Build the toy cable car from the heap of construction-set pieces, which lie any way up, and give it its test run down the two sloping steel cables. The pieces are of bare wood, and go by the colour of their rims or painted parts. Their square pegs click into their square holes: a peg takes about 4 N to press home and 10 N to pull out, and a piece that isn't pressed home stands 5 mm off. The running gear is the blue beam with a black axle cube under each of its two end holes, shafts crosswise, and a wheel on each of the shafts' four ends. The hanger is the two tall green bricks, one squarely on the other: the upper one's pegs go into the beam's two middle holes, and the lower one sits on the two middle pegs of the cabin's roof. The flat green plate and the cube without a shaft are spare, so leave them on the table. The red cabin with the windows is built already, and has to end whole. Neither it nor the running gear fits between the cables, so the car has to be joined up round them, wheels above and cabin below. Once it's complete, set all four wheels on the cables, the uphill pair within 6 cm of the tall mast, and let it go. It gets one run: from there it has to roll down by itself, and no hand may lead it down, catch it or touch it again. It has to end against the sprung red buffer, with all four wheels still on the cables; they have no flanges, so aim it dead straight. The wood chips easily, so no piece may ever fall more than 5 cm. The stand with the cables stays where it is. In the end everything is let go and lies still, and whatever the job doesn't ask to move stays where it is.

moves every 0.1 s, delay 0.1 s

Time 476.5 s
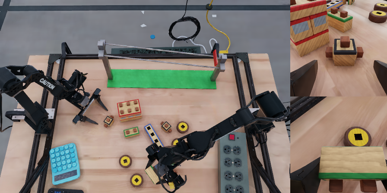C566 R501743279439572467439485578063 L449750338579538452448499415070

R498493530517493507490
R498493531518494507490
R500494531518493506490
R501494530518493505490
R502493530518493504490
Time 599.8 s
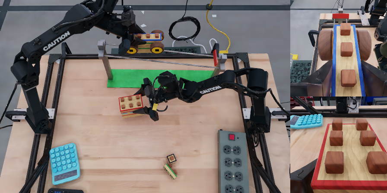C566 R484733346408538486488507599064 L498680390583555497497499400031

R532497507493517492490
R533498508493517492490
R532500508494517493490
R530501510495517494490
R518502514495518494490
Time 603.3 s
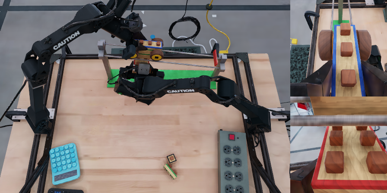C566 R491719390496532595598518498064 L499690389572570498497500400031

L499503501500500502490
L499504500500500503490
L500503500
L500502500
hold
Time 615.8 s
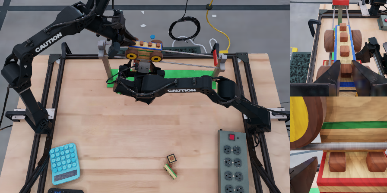C566 R492713386497531595598518497079 L488685390581559497497498400013

R501493478
R501491474
R501492478
R505501478 L489499501
R509508475500499499500 L479497501501501500490
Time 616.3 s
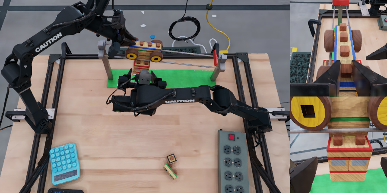C566 R493710374497531595598519497079 L487685390581559497498498400013

R507507477 L482497502
R507507482 L486498501
R509507484 L486498500
R510508482 L485497500
R508507486 L489498500
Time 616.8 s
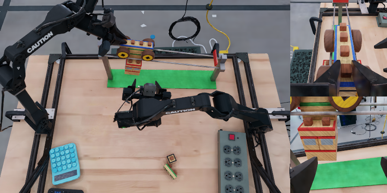C566 R497714363497531595598518498079 L478684391581559497497499400013

R505504492 L493499500
R502501497 L493498499
L492499500501500500490
L491499499
L493499499
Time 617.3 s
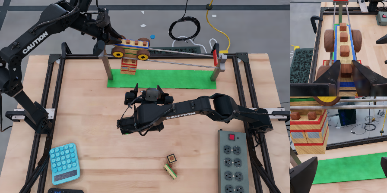C566 R499715361497531595598518497079 L475683391581559497497499400013

L494499500
L495500499
L495500499
L495500499
L497500500
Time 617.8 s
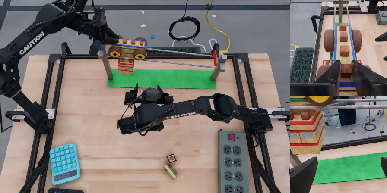C566 R499715361497531595598518497079 L472683391581559498498500400013

L498500500
hold
hold
hold
hold
L500500499
L500499498
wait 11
L500501500500500500522
L500500501501500500522
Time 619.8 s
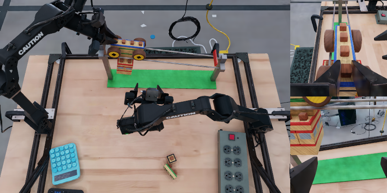C566 R498715361497531595598518497079 L471682390581559497497500400016

L500500500500500500518
hold
hold
hold
hold
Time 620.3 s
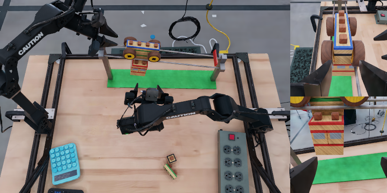C566 R499715361497531595598518497079 L471682390581559497497499400034

hold
hold
hold
hold
L494491500
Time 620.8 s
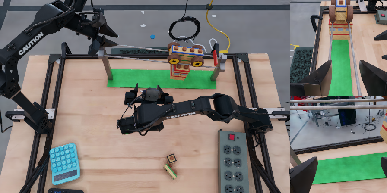C566 R499715361497531595598518497079 L471683390581559497497499400034

L488481500
L484476500
L484477499
L491487499
L497495499
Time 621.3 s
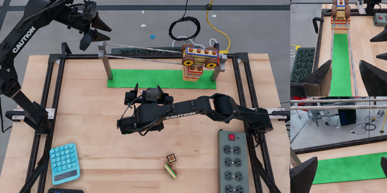C566 R499715361497531595598518497079 L465674390581558498497500400034

hold
hold
hold
hold
hold
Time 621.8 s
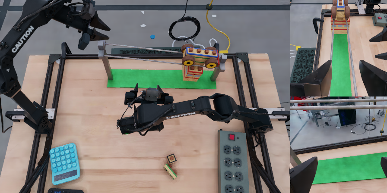C566 R499715361497531595598518497079 L465673390581558497497500400034

hold
hold
hold
hold
hold
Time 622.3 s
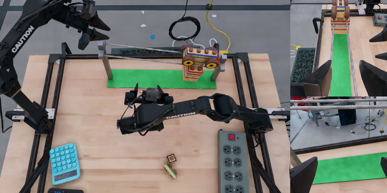C566 R499715361497531595598518497079 L465673390581558497497500400034

hold
hold
hold
hold
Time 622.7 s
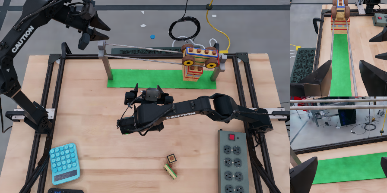C566 R499715361497531595598518497079 L465673390581558497497500400034

hold
hold
hold
hold
hold
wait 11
done
